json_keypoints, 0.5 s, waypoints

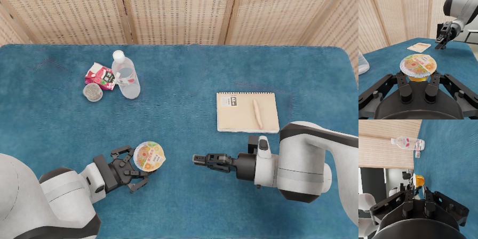R 430 -47 108, 8 97 -24, -1 -24 -97, 26. L 423 112 71, 58 -74 -34, -78 -62 0, 61. Camera 256 -5 858, 37 4 -93, 12 -99 0
{"right": {"points": [421.0, -162.8, 137.3, 430.6, -41.2, 130.5, 430.0, -52.2, 86.2]}, "left": {"points": [353.3, 200.0, 112.1, 391.5, 86.5, 70.9, 455.3, 137.0, 71.2]}}

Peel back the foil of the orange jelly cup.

{"right": {"points": [411.6, -122.4, 110.3, 420.8, -2.1, 126.0, 421.0, -3.6, 85.5]}, "left": {"points": [353.3, 200.1, 112.2, 407.1, 98.9, 71.0, 439.5, 124.6, 71.2]}}
